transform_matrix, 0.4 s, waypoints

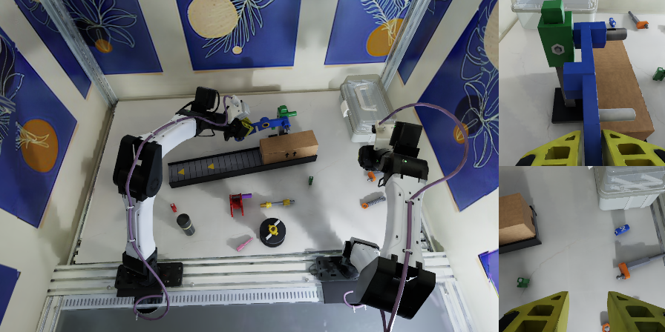R 273 -368 225, 67 -4 -74, -8 -100 -2, 25. L 447 -20 165, 15 -88 -46, -99 -16 -1, 11. Camera -196 -23 941, 53 1 -85, -3 -100 -3
right matrix: 0.736 -0.080 0.672 0.273 -0.069 -0.997 -0.042 -0.368 0.673 -0.016 -0.739 0.225; gripper: 0.025
left matrix: 0.069 -0.987 0.147 0.447 -0.450 -0.162 -0.878 -0.020 0.890 -0.006 -0.455 0.165; gripper: 0.011

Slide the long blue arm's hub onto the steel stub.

right matrix: 0.764 0.249 0.595 0.290 0.220 -0.968 0.123 -0.304 0.606 0.037 -0.794 0.205; gripper: 0.019
left matrix: 0.072 -0.986 0.154 0.443 -0.450 -0.169 -0.877 0.014 0.890 -0.006 -0.455 0.179; gripper: 0.021
